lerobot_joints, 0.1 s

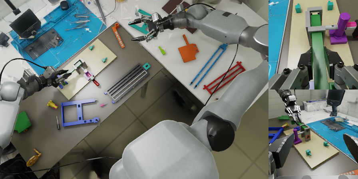R joints -117 -21 56 85 98 26 -58, 531 -232 211, 40 90 -17, 92 -40 0, 81. L joints 130 49 -69 -78 -83 -5 46, 575 112 82, 15 -72 -68, -98 -20 0, 18. Camera 98 34 1074, 22 -14 -96, -55 -84 0
{"right_j1.pos": -117.3, "right_j2.pos": -21.2, "right_j3.pos": 56.0, "right_j4.pos": 84.7, "right_j5.pos": 98.4, "right_j6.pos": 25.6, "right_j7.pos": -57.9, "right_grip.pos": 80, "left_j1.pos": 129.9, "left_j2.pos": 49.3, "left_j3.pos": -68.7, "left_j4.pos": -78.1, "left_j5.pos": -83.2, "left_j6.pos": -4.8, "left_j7.pos": 46.5, "left_grip.pos": 18}

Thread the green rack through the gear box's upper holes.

{"right_j1.pos": -117.3, "right_j2.pos": -21.2, "right_j3.pos": 56.0, "right_j4.pos": 84.7, "right_j5.pos": 98.4, "right_j6.pos": 25.6, "right_j7.pos": -57.9, "right_grip.pos": 79, "left_j1.pos": 130.2, "left_j2.pos": 49.9, "left_j3.pos": -69.0, "left_j4.pos": -78.0, "left_j5.pos": -83.7, "left_j6.pos": -4.5, "left_j7.pos": 46.0, "left_grip.pos": 0}
